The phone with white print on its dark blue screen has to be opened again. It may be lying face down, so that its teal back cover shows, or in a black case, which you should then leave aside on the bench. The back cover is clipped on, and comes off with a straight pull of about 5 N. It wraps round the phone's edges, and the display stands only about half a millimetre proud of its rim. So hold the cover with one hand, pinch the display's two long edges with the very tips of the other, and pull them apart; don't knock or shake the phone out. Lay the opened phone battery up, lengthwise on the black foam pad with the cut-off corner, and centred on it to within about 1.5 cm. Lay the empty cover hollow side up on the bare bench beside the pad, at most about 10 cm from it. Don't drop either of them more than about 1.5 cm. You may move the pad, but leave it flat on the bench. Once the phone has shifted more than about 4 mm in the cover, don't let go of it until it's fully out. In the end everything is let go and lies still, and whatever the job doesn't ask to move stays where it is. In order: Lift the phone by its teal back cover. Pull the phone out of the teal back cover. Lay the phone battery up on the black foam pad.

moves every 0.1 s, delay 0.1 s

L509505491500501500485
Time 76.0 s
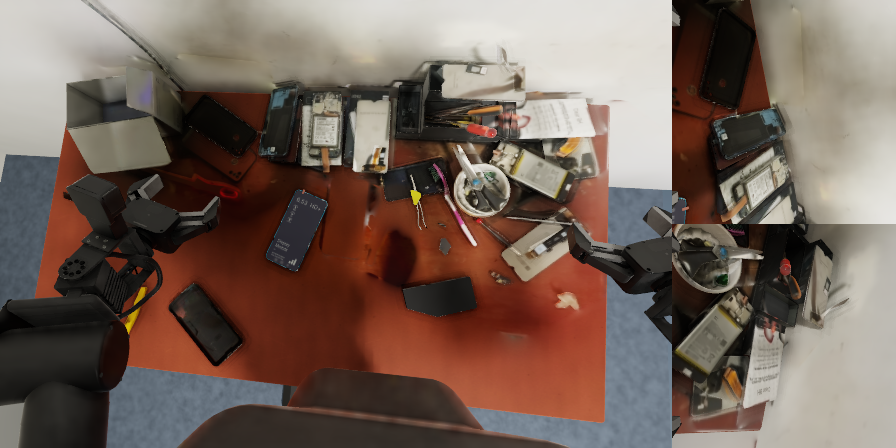C582 R592627269484559579598500520107e575566148 L428625282528557577594501466107e428567158

L519510483500501500485
L533520467498501499488e497476482
L543525458498502499500e493471480
L550529450497504499500
L550529450497504499500
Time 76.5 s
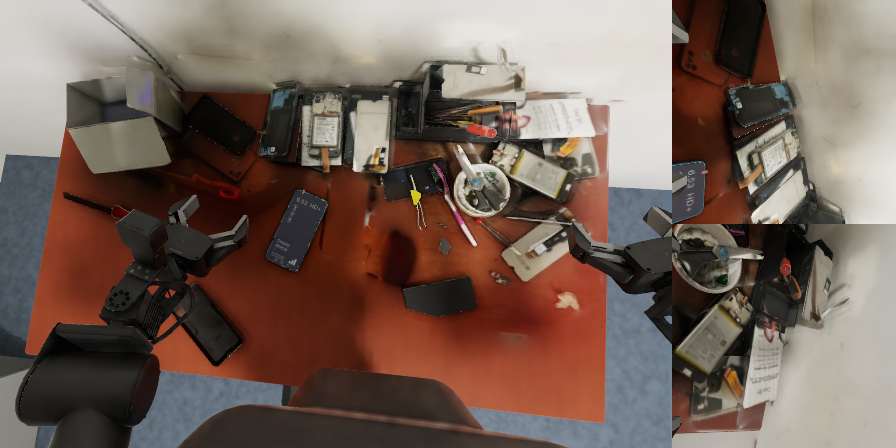C582 R592627269484559579598500520107e575566148 L442632271529556577593502463092e428560153

L544531459498502499500e494489495
L539534468498502499500e487499504
L527534483498503499500
L515532499
L505518505e490514513
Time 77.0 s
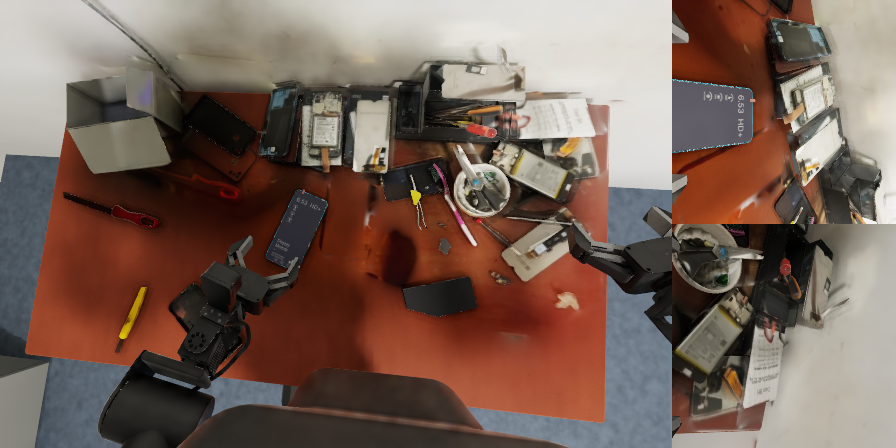C582 R592627269484559579598500520107e575566148 L459647256533558575592500460092e427558151

L503505504e488505508
hold
hold
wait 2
L504509504
L507518509
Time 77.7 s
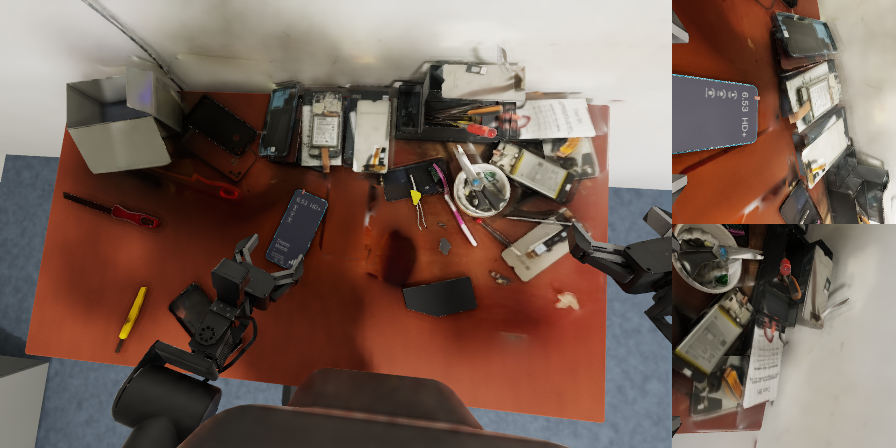C582 R592627269484559579598500520107e575566148 L461651257533558575592500460092e425562155

L508524510e492521521
L507524511e489520523
L505519507
L503513506
L501507503501500500460
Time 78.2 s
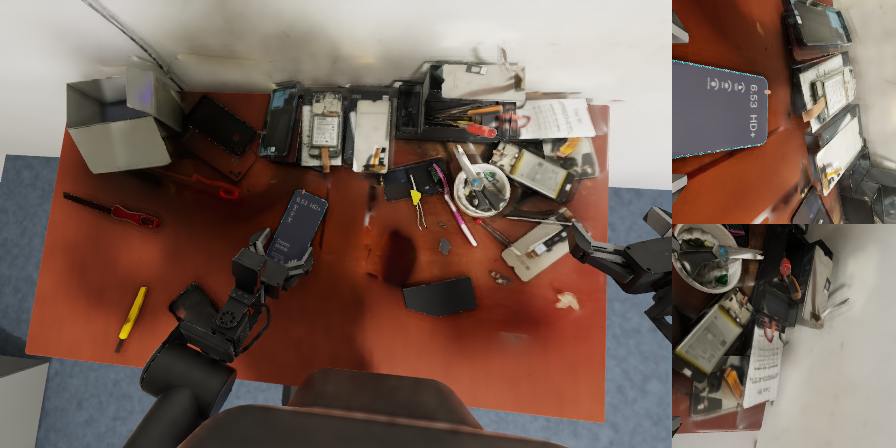C582 R592627269484559579598500520107e575566148 L463660261533558575592500460092e423569162

L501503501501500499460e494502505
L501501499500500500460e493500503
L501501498500501500460
L500501499500500500460
L500501499499500500460
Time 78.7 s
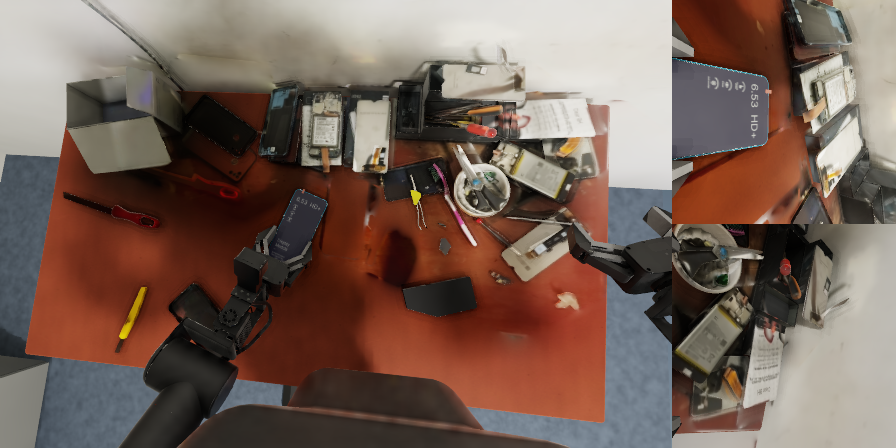C582 R592627269484559579598500520107e575566148 L464661262533556576592500460076e421570164

hold
hold
hold
hold
R489499499500501507476 L500492499500500500490
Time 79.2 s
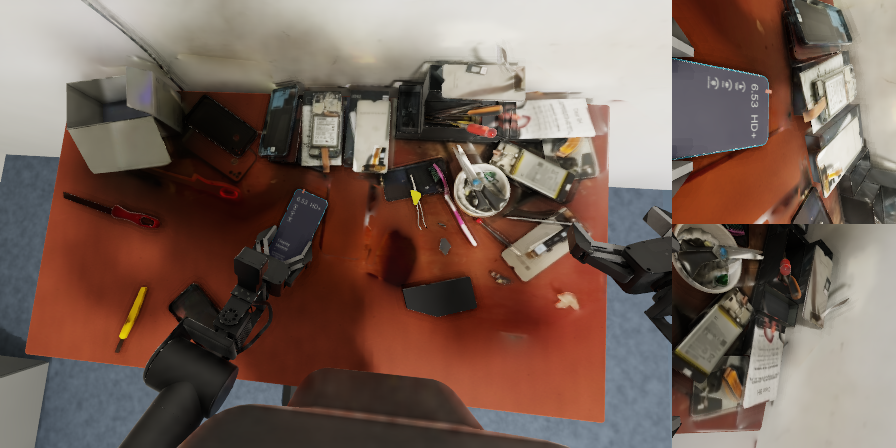C582 R592627269484559579598500520107e574566148 L464661262533557575592500460076e421570163

R477498498500502514476 L500483499501501501490
R460495498499504524481e496496495 L506466505508504508490
R448493497499505531495e496494495 L511455509515506515490
R444495494498504532500 L520450511520509519490e489489497
R445496494498505533500 L524452511522511522490e490494500
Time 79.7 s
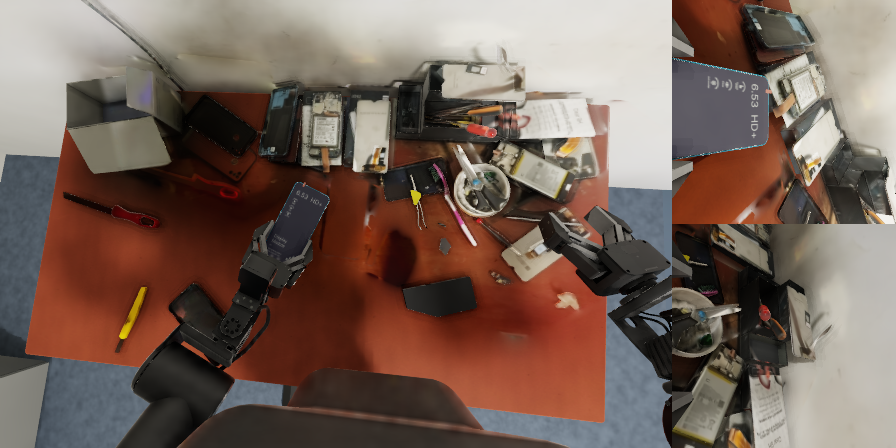C582 R575625268467550580592537514083e571565147 L466649263529552580587520456076e419566161

R444493496499506534500e484498497 L529456515524512523490
R444494497499506534500e489497497 L532462517525511523490
R444497493498505533500 L536469520525511523490
R444496494498505534500 L539472522524511523490
R443495495498505534500e487500500 L540475523524511524490
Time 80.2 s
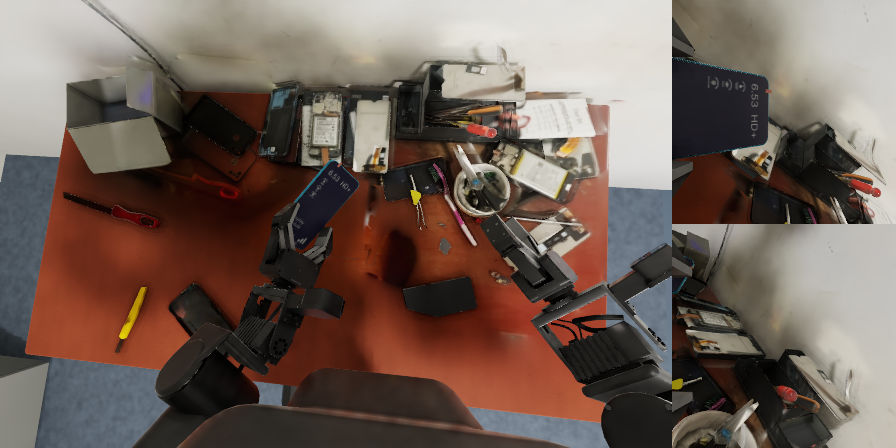C582 R547621266452527583556583506083e562565146 L480632270529529591556573460076e419568164

R444496495498505534500e496500500 L539476523525511523490
R447497497498504530500 L539476523525511523490
R450497501499504527500 L539476523525511524490
R461496513500503519500e498513512 L534479520521510519490
R468499519499501511500e502517515 L528483517516508515490e502516526
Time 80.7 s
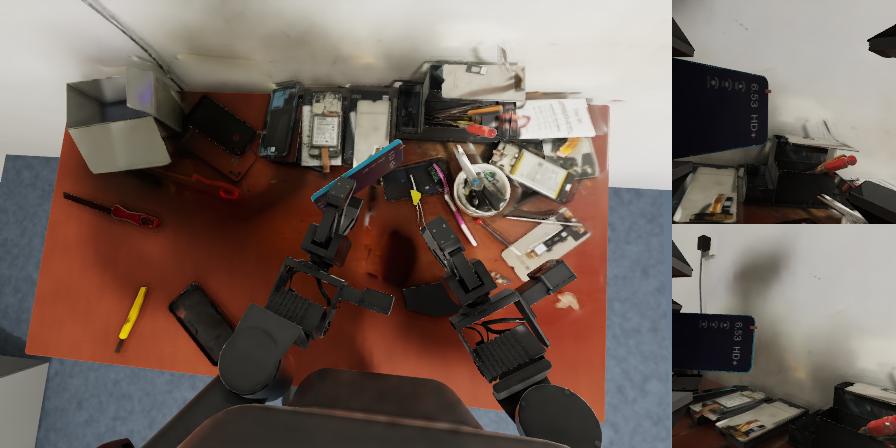C582 R522618265451503587506600500083e557568148 L498622280540506592510599489076e424578173

R476498527500500504500 L515489510509504508490e498509518
R479498530 L507493504504502502490
R485498528e506519520 L502497501
R488498523e511516518 L501497501
R492499511 L501496501
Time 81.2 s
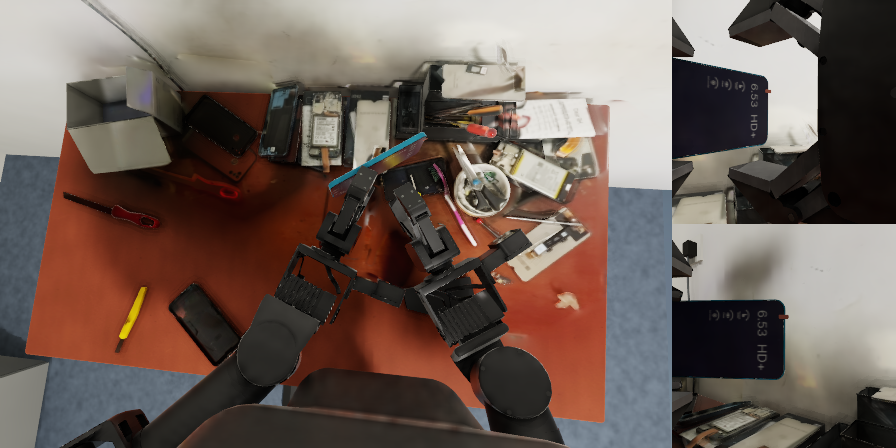C582 R512618277452501588500600499083e557575156 L503619283544501590499600499076e424582179

R497499504 L501496501
L501496501
L501497501
hold
hold
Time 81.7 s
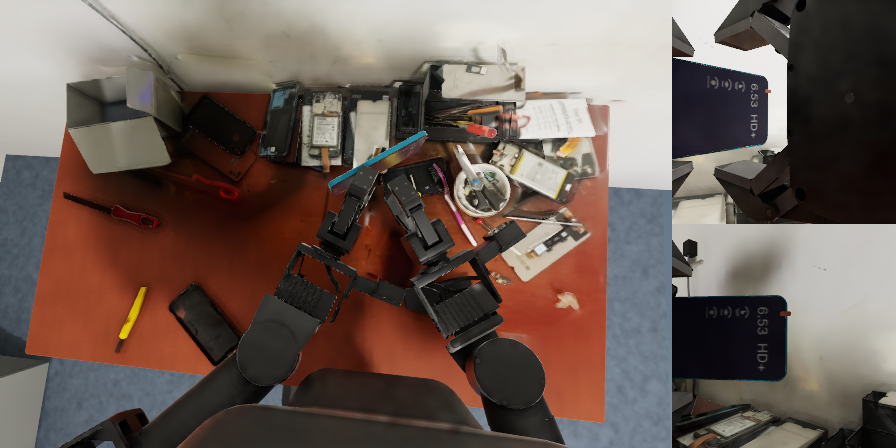C582 R511618279452500588500600500083e559578159 L503618283544500590500600500076e424582179

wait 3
R495500512
R490501524500500501500
R489498525e506515522
R491498518e513512518
R494499507
R497499502
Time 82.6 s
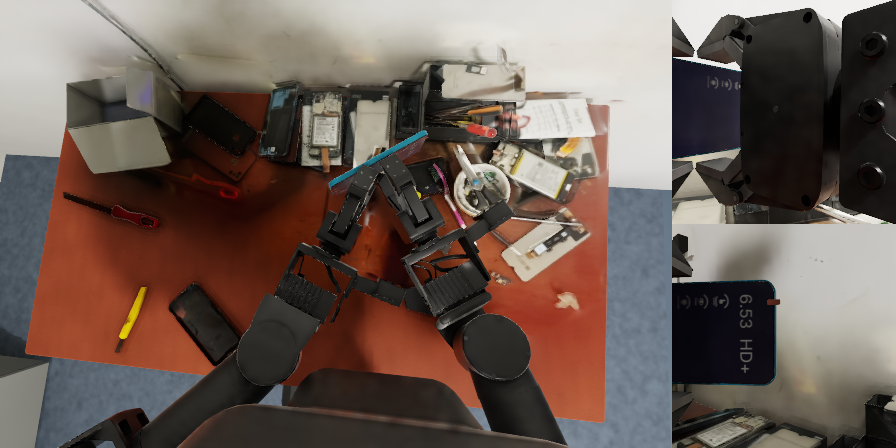C582 R507618287452500588499600500083e560582165 L504618283544500590500600500076e424582179

hold
hold
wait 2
R500500500500500500483
R500500500500500500483
R500500500500500500487
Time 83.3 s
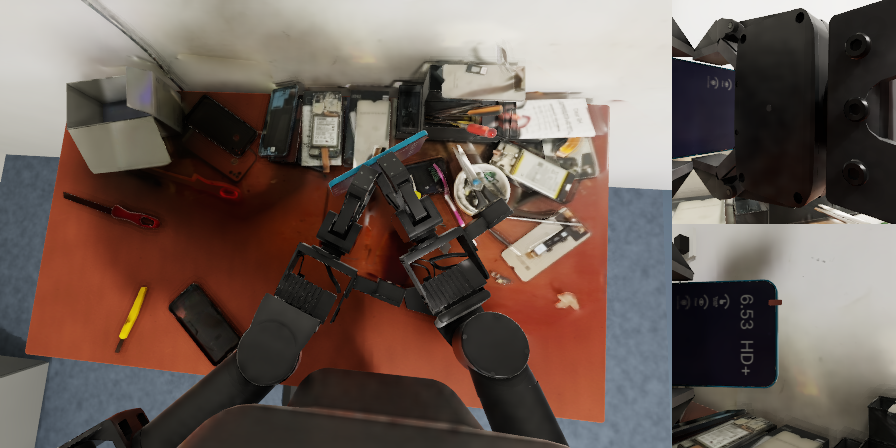C582 R507618288452500588499600500076e560583166 L503618284544500590500600500076e424582179

R500500500500500500493
R500500500500500500493
R500500500500500500493
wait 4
L499500501
L498500503
L497500505
L496500507
L494500508
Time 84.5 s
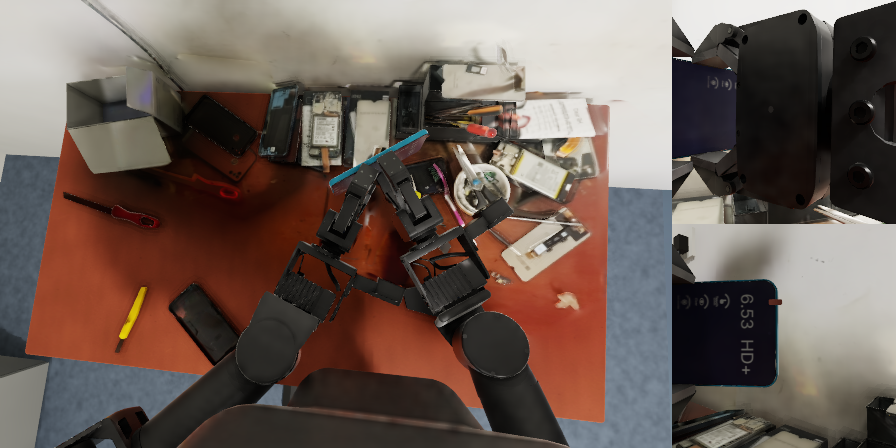C582 R507618288452500588499600500074e561583166 L504618284545500589500600500076e424582180

L493500508
L494500507
L497501503
L498501502
L498501502
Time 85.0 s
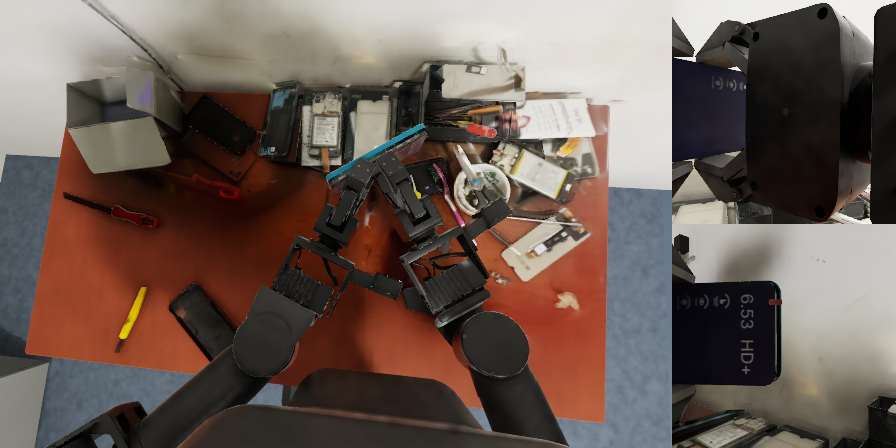C582 R507618288452500588499600500074e561583166 L503618286545500589500600500076e423583181

L497501501
L498501501
L498501501
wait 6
L495501496
L489501493
L475500486
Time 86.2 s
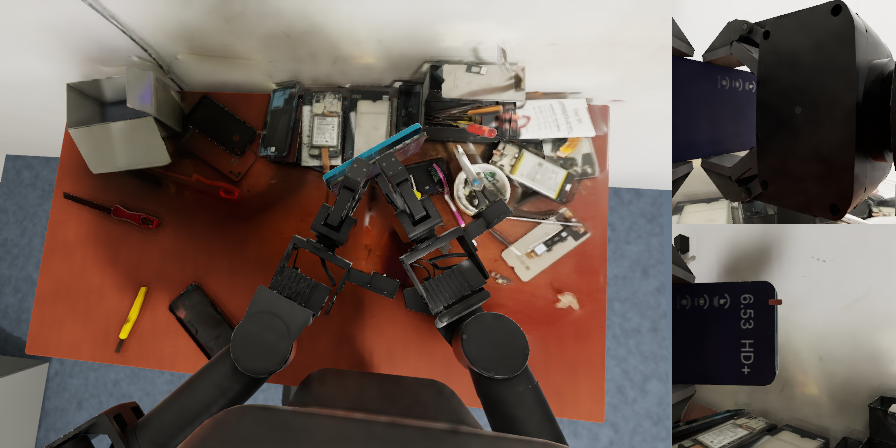C582 R507618288452500588499600500074e561583166 L501618286544500590500600500076e421581180

L464500480
L453501475
L448501473
L443501473
L441502473
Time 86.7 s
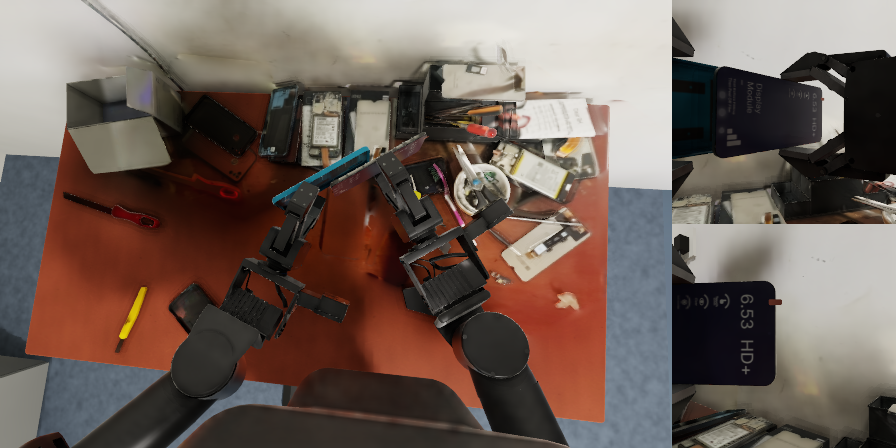C582 R507618288452500588499600500074e561583166 L479617276544499590501600501076e407570176

L453507476492502498490
L466512477485503496490
L486515480477504493490
L500519481470505490490
L508518483469506488490
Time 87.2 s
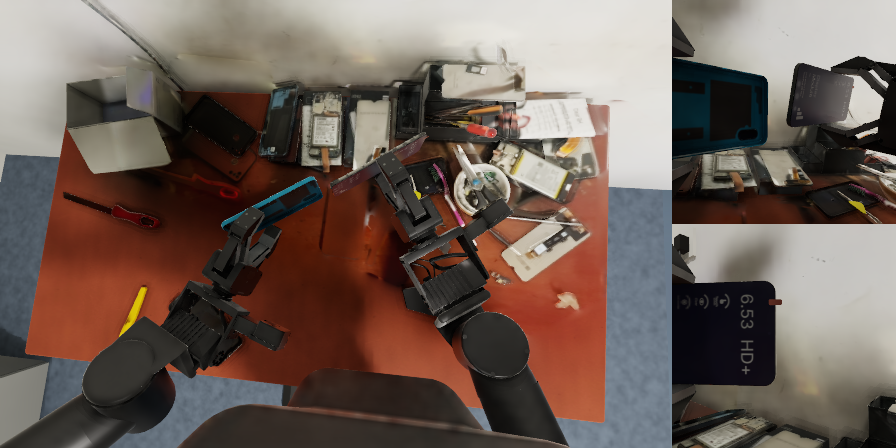C582 R507618288452500588499600500074e561583166 L462623266547518586509596475076e390553178

L508519484469507489490
L507519484469507489490
L507518485469506489490
L514518485470505489490
L521519486472505490490
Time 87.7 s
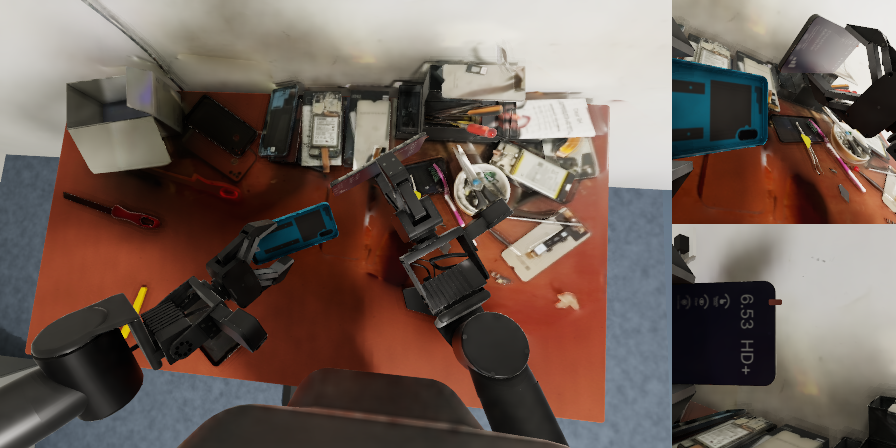C582 R507618288452500588499600500074e561583166 L466634257562550560522562425076e383548187

L534519486475505491490
L543518487478504491490
L550517488478503490490
L550518488478503491490
L543514491482502492490
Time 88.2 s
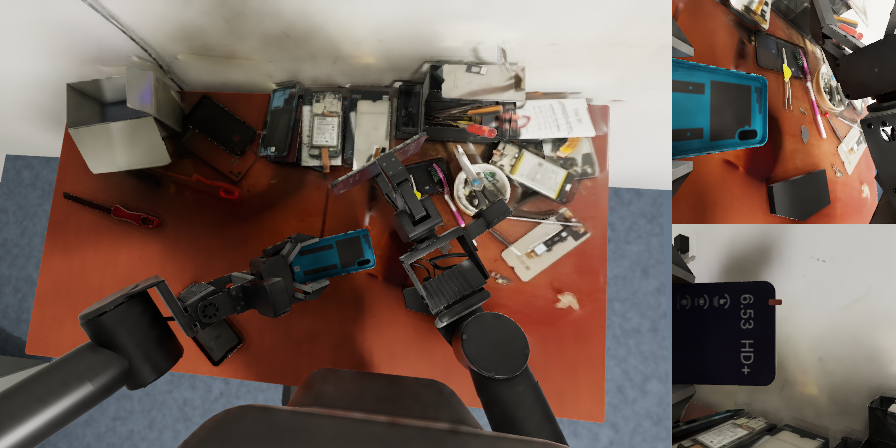C582 R507618288452500588499600500074e561583166 L484645248575560528522518404076e389560188

L536511493485502493490
L520506497492501496490
L508501501e508506497
hold
hold
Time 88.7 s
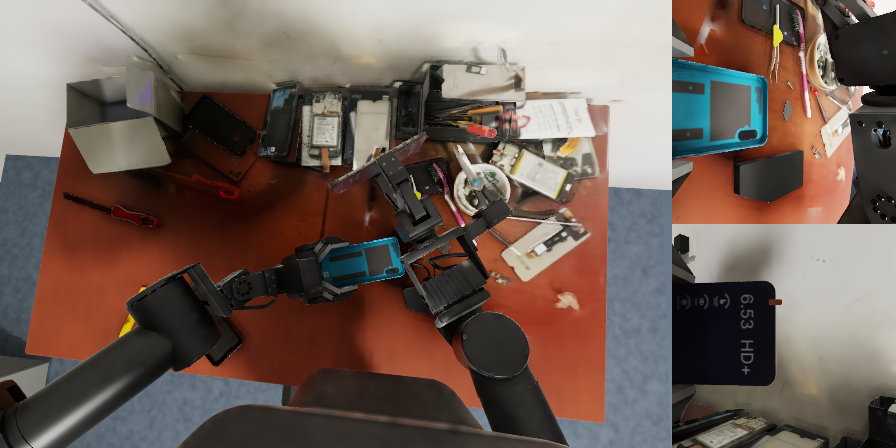C582 R507618288452500588499600500074e561583166 L495649246579558517521500402076e397570189

L501500498
L501500498
hold
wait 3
L512506501
L524512502
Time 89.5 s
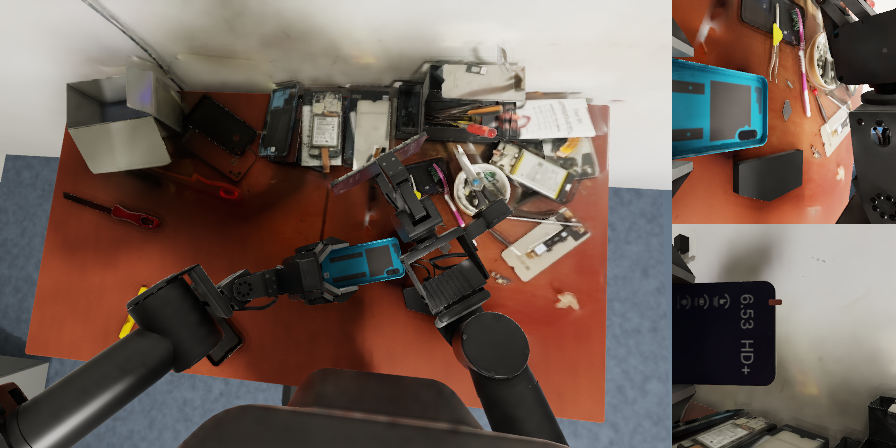C582 R507618288452500588499600500074e561583166 L496650246579558517521500402076e399571188

L532515504501499500490
L533517505
L525517504
L515516505
L506513504
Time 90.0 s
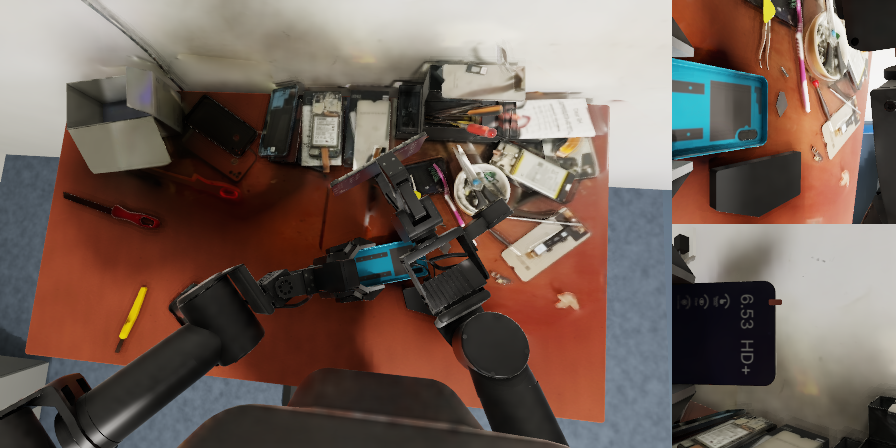C582 R507618288452500588499600500074e561583166 L509658246579558517521500402076e409579189

L503509503
L501505502
L500502502
L499501502500499500514
L499501502500499500512
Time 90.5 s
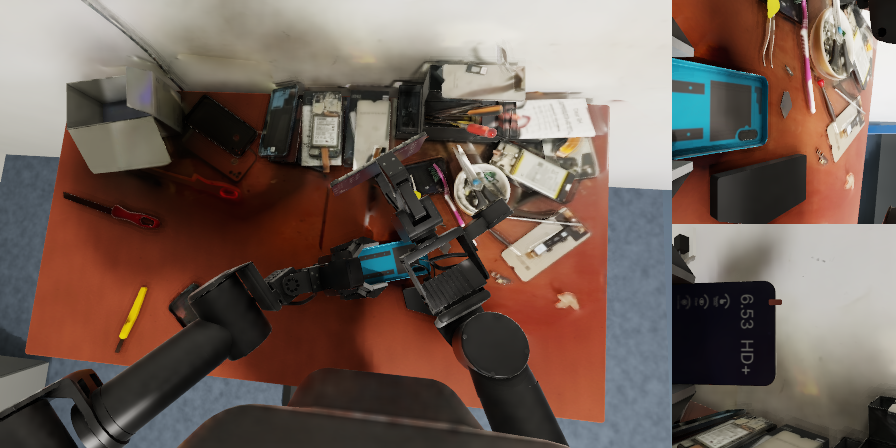C582 R507618288452500588499600500074e561583166 L510661247579558518521501402077e411581191

L499501501500499500511
L500500501
hold
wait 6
L496491499
L492482498
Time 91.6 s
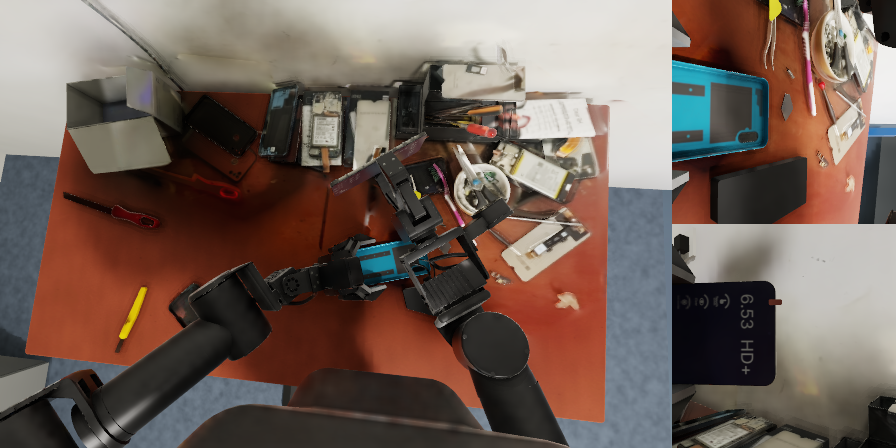C582 R507618288452500588499600500074e561583166 L510661247579558518522501403088e410580190

L480468496
L471458493
L462457497496500499500
L458460501491500497500
L454468517485499495500
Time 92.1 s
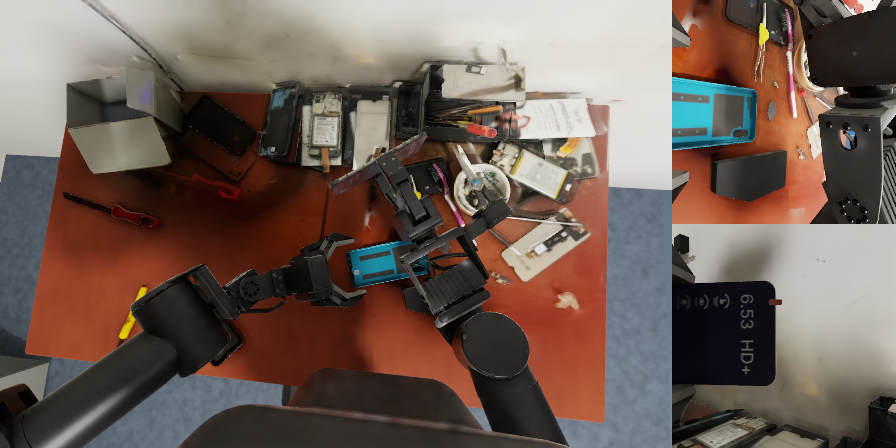C582 R507618288452500588499600500074e561583166 L498643247581557517523495403088e398570188

L453473528479498494500
L452476540476496493500
L453477544475496491500e492499523
L459480546475495491500e498507528
L466479548474494491500
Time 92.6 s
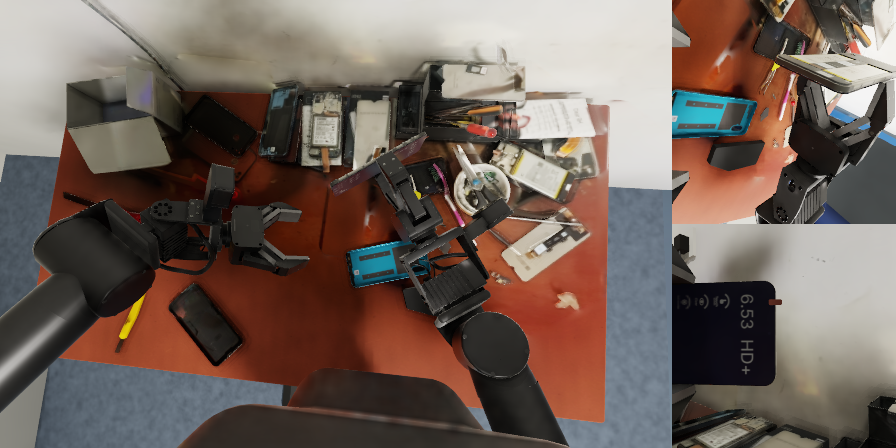C582 R507618288452500588499600500074e561583166 L476630260589546498524450417088e389563197

L487480545473495491500
L502482544473495491500
L520482541472495488500
L527483541471495488500
L532483539471495488500
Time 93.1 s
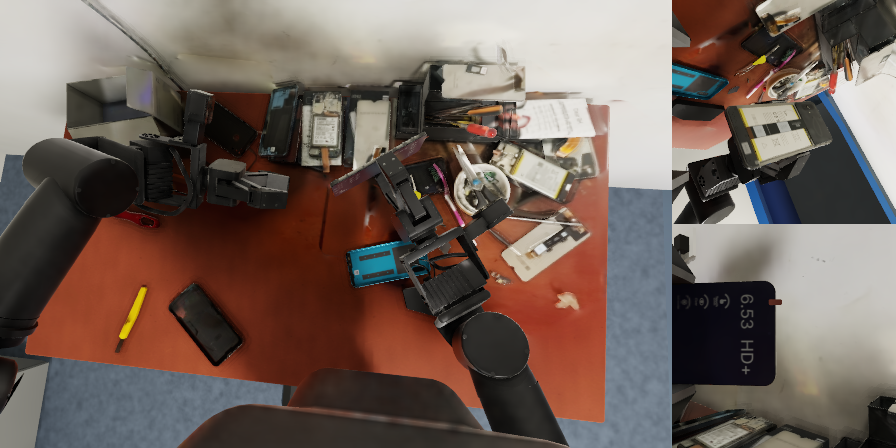C582 R507618288452500588499600500074e561583166 L474622278596524488517411458088e395572217

L532483539472495488500
L535488531477496490500
L537493523482497492500
L534499510490498495500
L529503501497499498500
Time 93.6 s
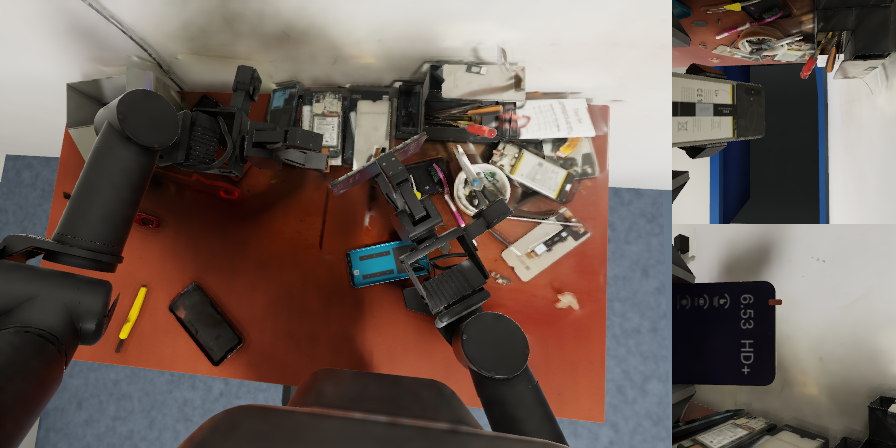C582 R507618288452500588499600500074e561583166 L490618291599503489503400499088e413582235

L516502498e502500502
L506500498e495497503
L497503499
hold
hold
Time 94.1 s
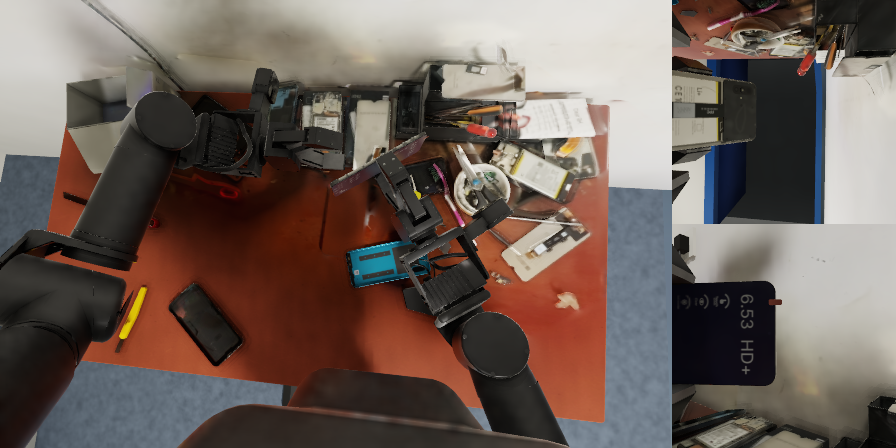C582 R507618288452500588499600500074e561583166 L496618291599501490501400500088e416583236

hold
L506500496
L512500493500499500500
L518498489500498499500
L519498487e501505486
L516499488499499499500e497502490
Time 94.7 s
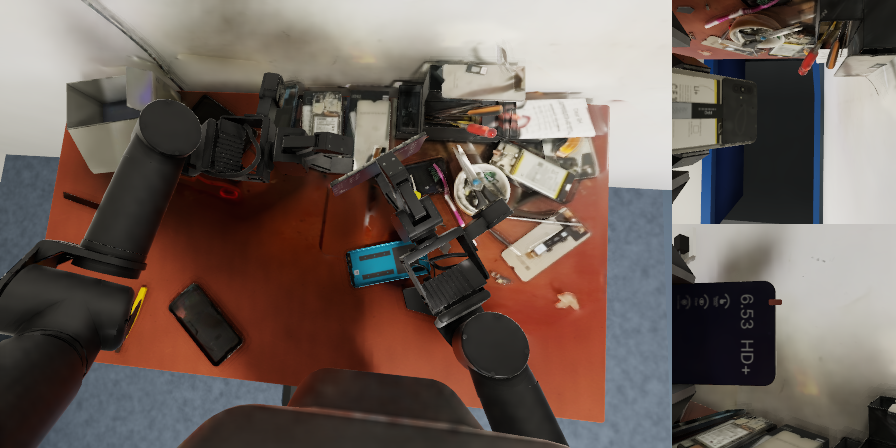C582 R507618288452500588499600500074e561583166 L500618288600501492501400500088e417585233

L511502489
L505501494500500500460
L503499498500499499460
L501499499500500500460
L501499499500500500460
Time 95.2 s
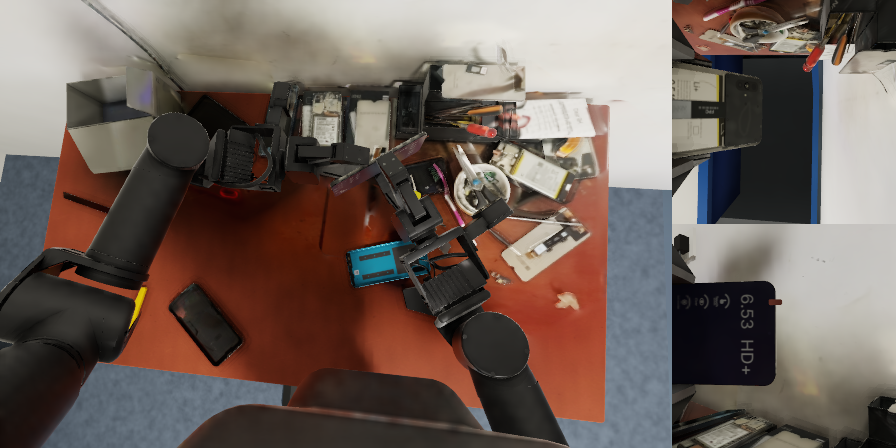C582 R507618288452500588499600500074e561583166 L504618286600501493501400501074e417585230

L501499499500500500460
L501499499500500500460
hold
hold
hold
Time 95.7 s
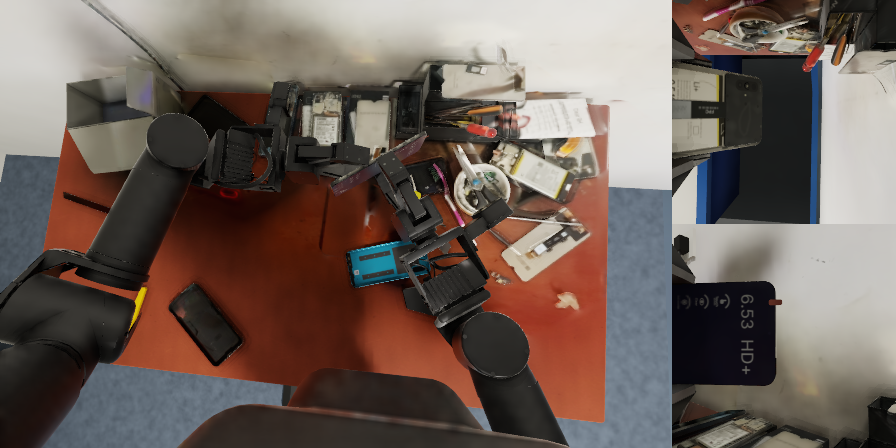C582 R507618288452500588499600500074e561583166 L504618286600501493501400501074e417585230

hold
R500500500500500500518
R500500500500500500519
R500500500500500500515
hold
hold
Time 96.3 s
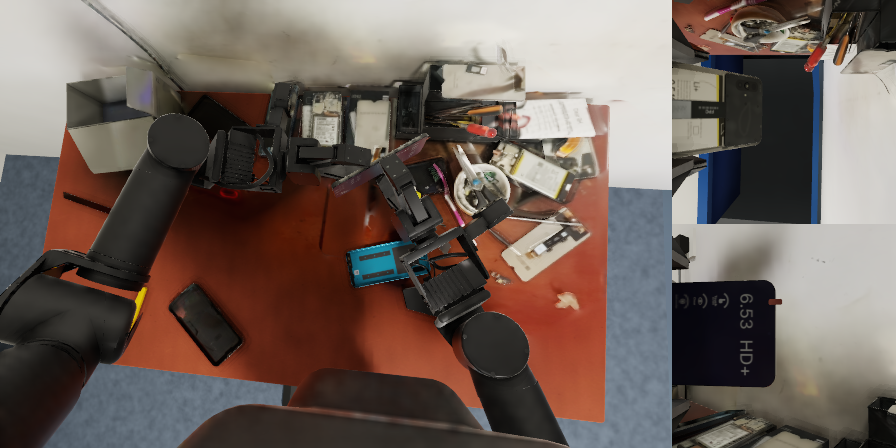C582 R507618288452500588499600500092e561582165 L504618285600501493501400501074e417585230

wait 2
R511500487 L494500504
R521500473 L489500507
R542503469 L486504504506501503490
R555503472e554480484 L487506499511502505490
R569502482e561480491 L495509488519504507490e479492489
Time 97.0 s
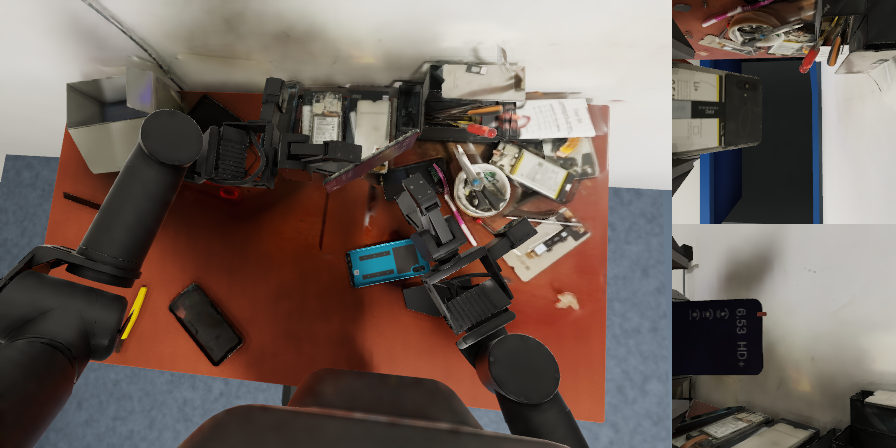C582 R518618279452499588498600500092e569577160 L500619287600503492503400496074e414584230

R571502487 L502513478525505510490e478493480
R575501491 L507514468528506512490
R576502490 L509514466530506512490
R576503490 L511515464530506511490
R576503490 L512515463530506511490
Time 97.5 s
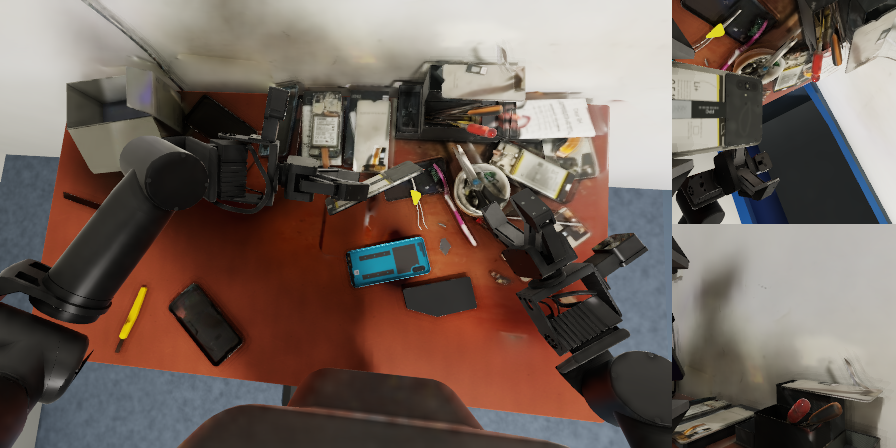C582 R554618274452498588498600501092e594568159 L502625277596527492519417448074e405581220

R564503492e525484505 L516518461529506511490
R553503494e517489505 L520520459527506511490
R529501497 L524522456525506510490
R512501499 L527523455525506510490
L529524454525506509490
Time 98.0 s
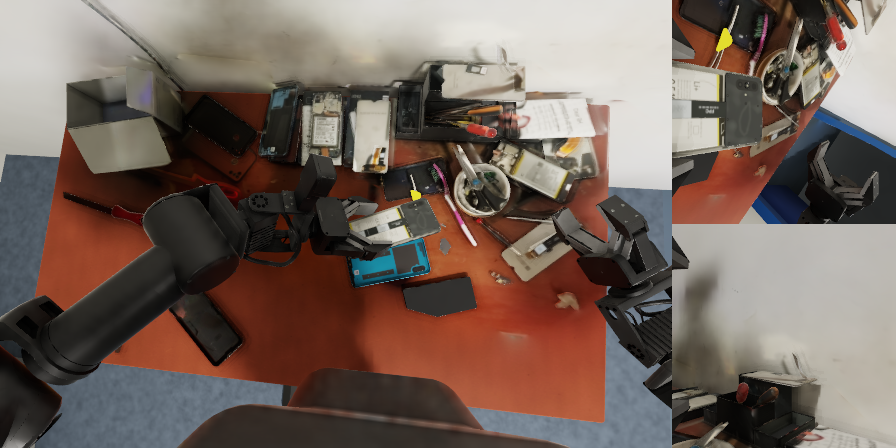C582 R578618272452500588499600500092e604561161 L511636261587549504527460412074e402579208

L530523455525506509490
L526519461521505507490
L521515467516504506490e513506484
L511509482508502503490e509504489
L506503491
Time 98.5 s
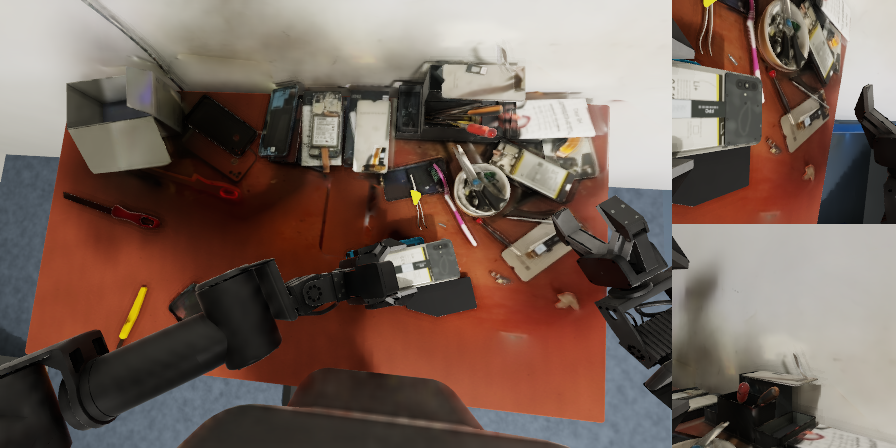C582 R578618272452500588499600500092e604561161 L522645244580557517522499402074e406581201

L500501501
hold
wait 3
L508504492
L515508483501499500490
L523511471
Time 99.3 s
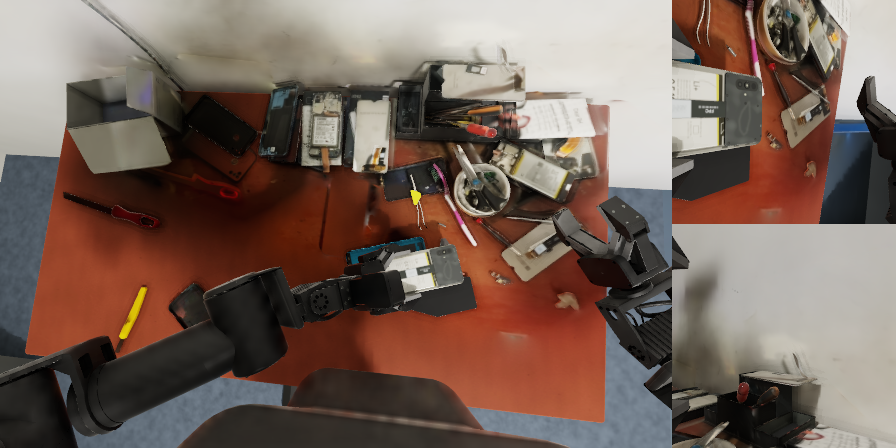C582 R579618271452500588499600500092e604561161 L525647242580557519522501403074e408582199

L526513467
L524514470499499499490
L521514476
L513515485
L508514493
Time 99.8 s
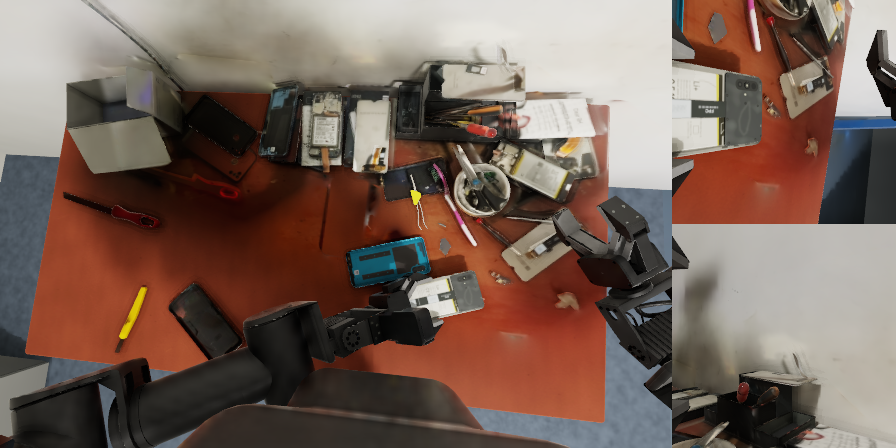C582 R579618271452500588499600500092e604561161 L535653230580556520524500403074e417585194

L504512499
L503509500
L502504500
hold
L501500500501500500515
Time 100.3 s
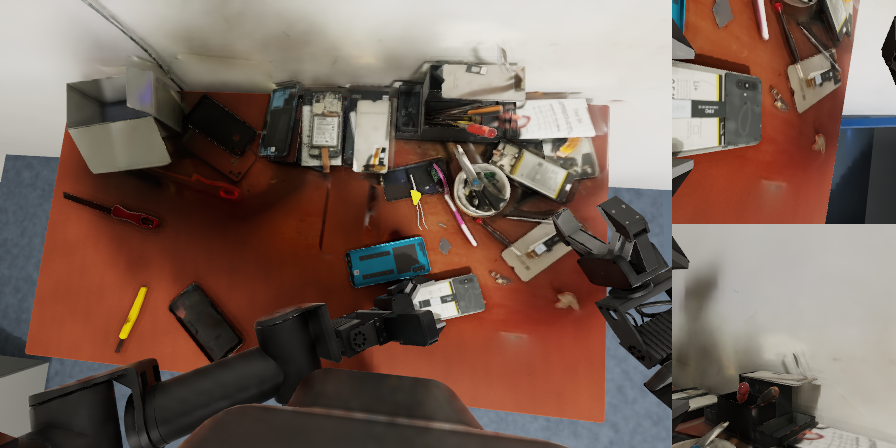C582 R579618271452500588499600500092e604561161 L537658229580556520524500403074e420586194

L501500500501500500515
L500500500500500500513
hold
hold
hold
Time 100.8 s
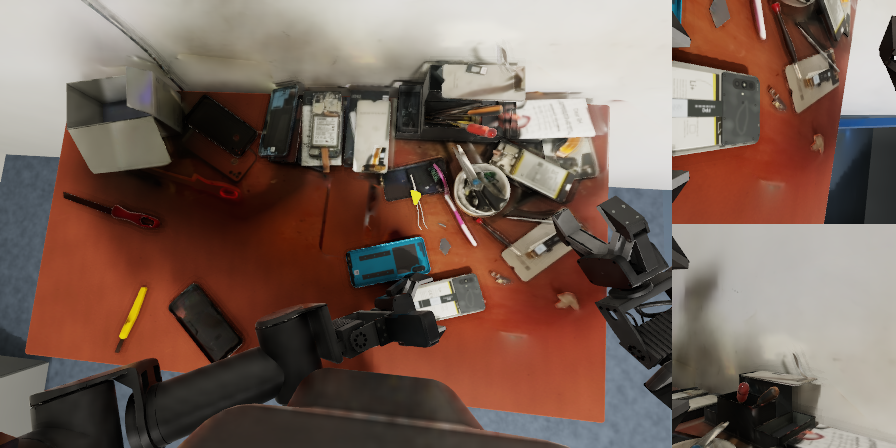C582 R579618271452500588499600500092e604561161 L537658229580556520524501403087e419586194

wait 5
L495492499
L490485498
L474475500
L459470502
L455474504
L459480504
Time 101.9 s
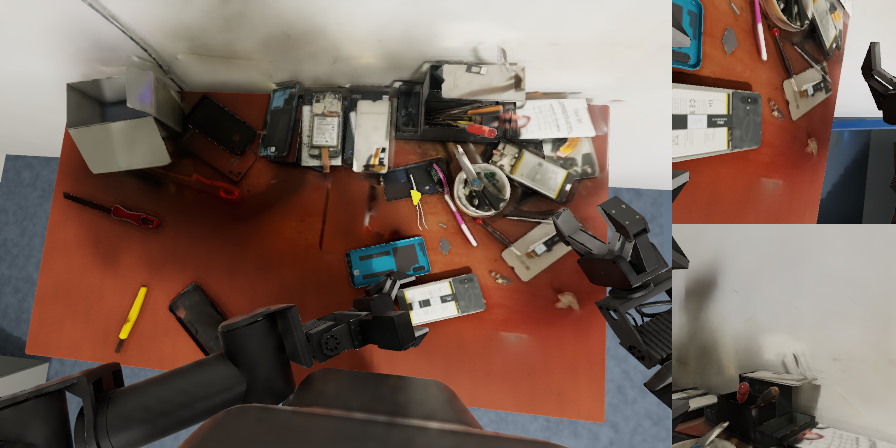C582 R579618271452500588499600500092e604561161 L525648230580556520524500403087e408580193

L477489502
L491497500
L500499498
hold
hold
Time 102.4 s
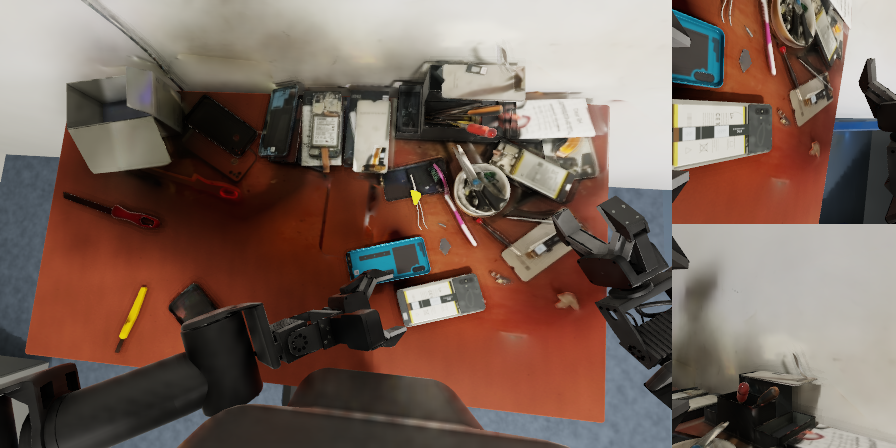C582 R579618271452500588499600500092e604561161 L517644231580556520524501403087e400574194

hold
hold
hold
hold
hold
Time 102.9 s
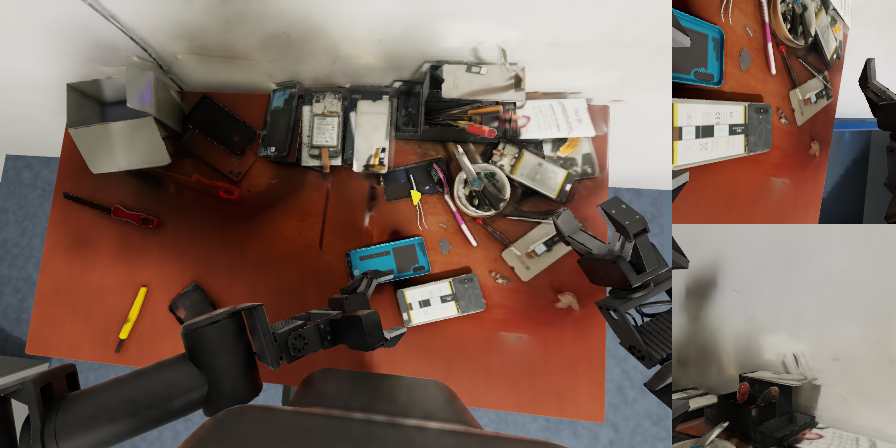C582 R579618271452500588499600500092e604561161 L517644231580556520524500403087e400574194

hold
hold
hold
hold
hold
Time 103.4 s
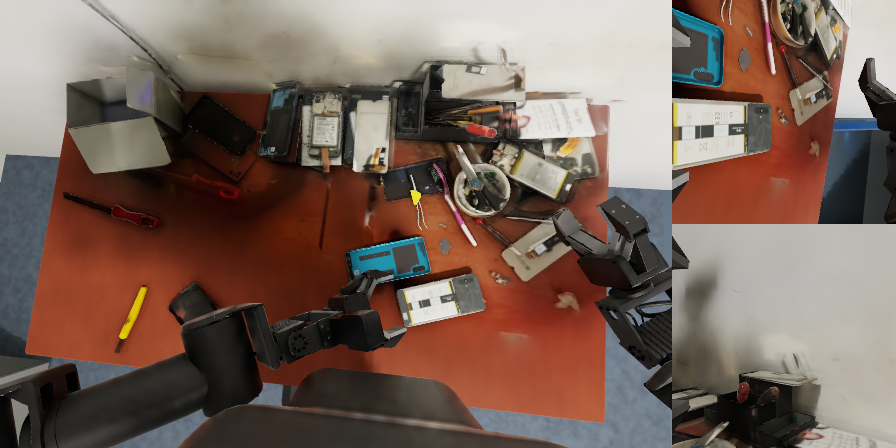C582 R579618271452500588499600500092e604561161 L517644231580556520524500403087e400574194

done
